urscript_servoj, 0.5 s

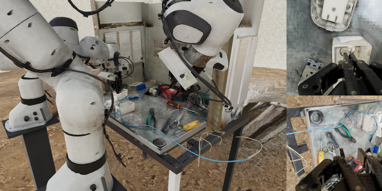R joints -21 -33 -11 -155 31 110 -43, 336 -359 275, 18 57 -80, 0 82 58, 32. L joints 92 -73 -102 -135 -89 115 28, 499 262 30, 10 3 -99, -26 97 0, 8. Camera -192 -783 520, 61 70 -37, 75 -66 0
servoj([-0.3705, -0.5801, -0.1911, -2.6978, 0.5465, 1.9258, -0.7487]) # right
rq_move(162) # right
servoj([1.6022, -1.2717, -1.7736, -2.3478, -1.5581, 2.0082, 0.4917]) # left
rq_move(231) # left

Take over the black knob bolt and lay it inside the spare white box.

servoj([1.6096, -1.2792, -1.7936, -2.3442, -1.5769, 2.0182, 0.4971]) # left
rq_move(255) # left
